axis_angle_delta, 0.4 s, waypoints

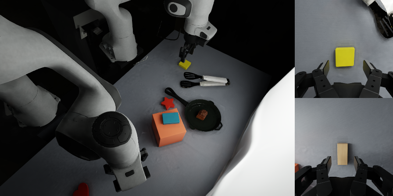R 454 -151 70, 0 0 -100, -40 -91 -1, 47. L 291 410 69, 0 0 -100, 5 -100 0, 67. Camera 585 -200 701, -36 39 -84, 73 68 0

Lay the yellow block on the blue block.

right position: 0.0 0.0 0.0; rotation: 0.38 -0.56 0.74 0.1
left position: 0.0 0.1 -4.2; rotation: -0.10 -0.14 -0.99 0.5; gripper: 6.7
